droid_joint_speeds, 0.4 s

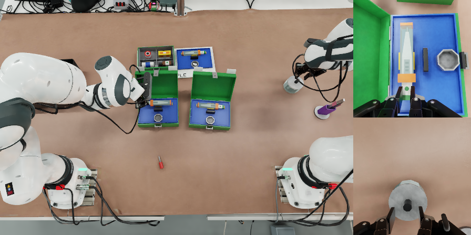R joints -17 4 8 -144 0 149 2, 457 -595 103, 0 0 -100, -18 -98 0, 42. L joints -72 10 25 -147 -53 161 92, 337 185 78, 0 -30 -96, -100 0 0, 16. Camera -99 25 1034, 35 1 -94, 0 -100 -1

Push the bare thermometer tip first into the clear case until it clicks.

[0.00, 0.00, 0.00, 0.00, 0.00, 0.00, 0.00, 0.53, 0.02, 0.05, -0.03, 0.02, -0.10, 0.01, 0.08, 1.00]
